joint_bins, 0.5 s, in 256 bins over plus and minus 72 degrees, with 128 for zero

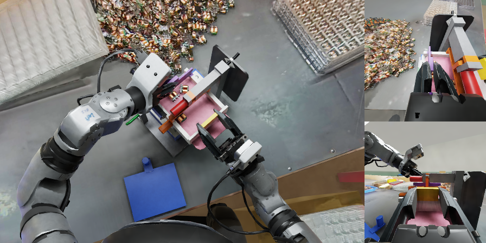R joints -13 -26 38 18 33 -52 17, 281 -49 140, 69 65 33, 68 -73 1, 40. L joints -52 43 -25 -12 -53 61 -3, 362 28 145, 58 -61 -54, -73 -68 0, 8. Camera 107 3 718, 28 0 -96, 2 -100 0

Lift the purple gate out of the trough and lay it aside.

128 128 128 128 128 128 128 0 136 143 153 117 105 142 128 0
